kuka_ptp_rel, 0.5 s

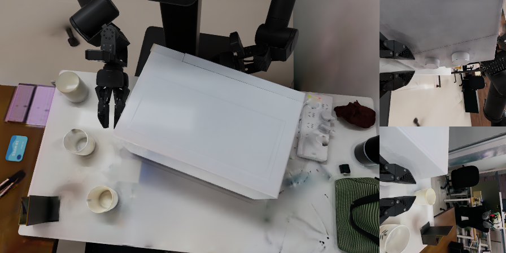R joints 24 -25 28 -141 -25 29 -39, 394 -97 186, 92 12 -36, 10 -99 -9, 27. L joints 51 23 6 -112 -3 -32 -60, 131 97 87, 24 -92 -32, -97 -21 -12, 25. Camera 561 173 915, -27 -5 -96, -20 98 0

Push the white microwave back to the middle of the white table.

R: PTP_REL {A1 -0.09, A2 -0.63, A3 -1.31, A4 -0.46, A5 -1.42, A6 2.36, A7 -0.99}
R: GRIP(28.4)
L: PTP_REL {A1 1.29, A2 0.20, A3 -0.23, A4 0.07, A5 -0.66, A6 1.47, A7 -0.66}
L: GRIP(28.2)
